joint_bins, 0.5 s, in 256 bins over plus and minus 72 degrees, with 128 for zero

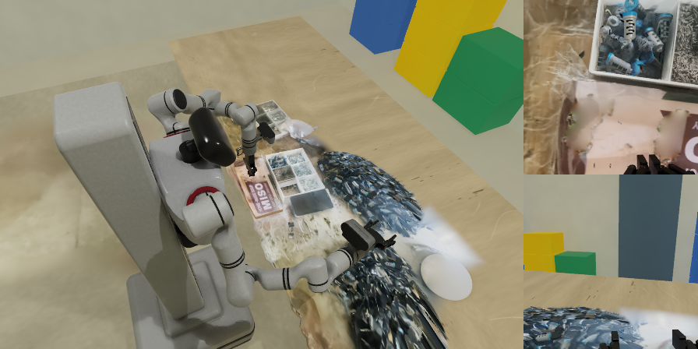R joints 8 113 -59 -87 -108 -48 124, 522 -332 175, 93 25 -25, 26 -97 1, 63. L joints -38 -94 114 111 123 108 -246, 250 183 38, 0 0 -100, 5 -100 0, 6. Camera -59 -686 1105, 25 60 -76, 92 -39 0

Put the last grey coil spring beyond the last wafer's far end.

128 128 128 128 128 128 128 255 128 127 115 114 132 131 74 30
